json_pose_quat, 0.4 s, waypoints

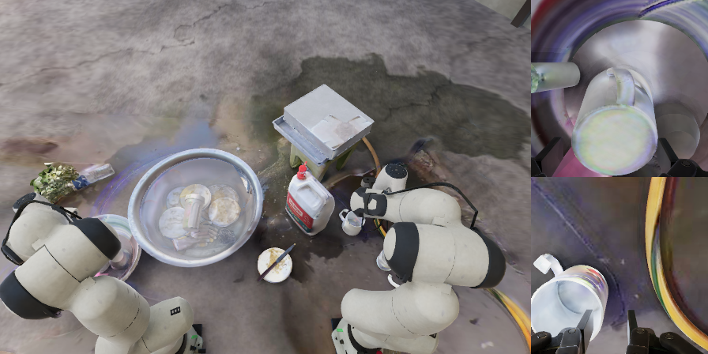R 430 -445 115, 1 -5 -100, -12 -99 4, 36. L 302 690 134, -15 -9 -98, 61 -79 -2, 88. Camera -110 9 1282, 55 -2 -84, -4 -100 0
{"right": {"position": [0.430, -0.445, 0.115], "rotation": [0.022, 0.998, -0.062, 0.007], "gripper": 0.036}, "left": {"position": [0.302, 0.690, 0.134], "rotation": [0.021, 0.943, 0.320, -0.088], "gripper": 0.088}}

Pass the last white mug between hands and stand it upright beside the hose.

{"right": {"position": [0.429, -0.438, 0.132], "rotation": [0.007, 0.998, -0.060, -0.001]}, "left": {"position": [0.306, 0.690, 0.109], "rotation": [0.032, 0.942, 0.322, -0.085]}}
